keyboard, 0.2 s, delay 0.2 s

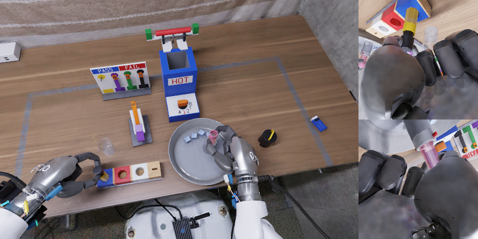R 99 662 277, -70 37 61, -65 1 -76, 22, tips -11 -153 233, -7 -178 232, 4 -143 136, 26 -145 127, 36 -153 115. L -238 661 169, 52 85 10, -24 3 97, 22, tips -46 155 222, -46 185 224, -16 144 127, 5 147 123, 21 152 116. Camera 763, 0 89 46, 100 0 0

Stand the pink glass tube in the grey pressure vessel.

R> f15 x14 L> f8 x14
